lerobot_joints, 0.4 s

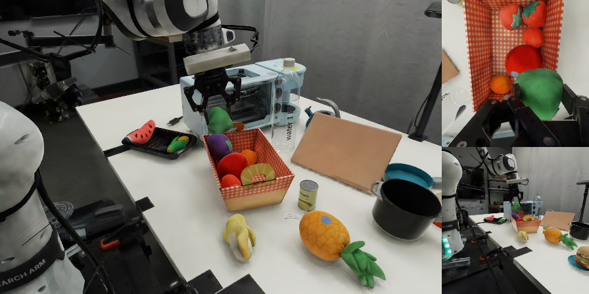R joints 28 -8 -11 -142 -12 138 -43, 461 120 194, 10 -9 -99, -93 34 -12, 55. Camera 104 -456 497, 46 74 -50, 84 -55 -4
{"j1.pos": 27.5, "j2.pos": -8.2, "j3.pos": -10.6, "j4.pos": -142.3, "j5.pos": -12.5, "j6.pos": 137.9, "j7.pos": -43.1, "grip.pos": 63}

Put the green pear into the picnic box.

{"j1.pos": 23.1, "j2.pos": -5.6, "j3.pos": -13.0, "j4.pos": -143.2, "j5.pos": -15.9, "j6.pos": 145.6, "j7.pos": -38.0, "grip.pos": 17}
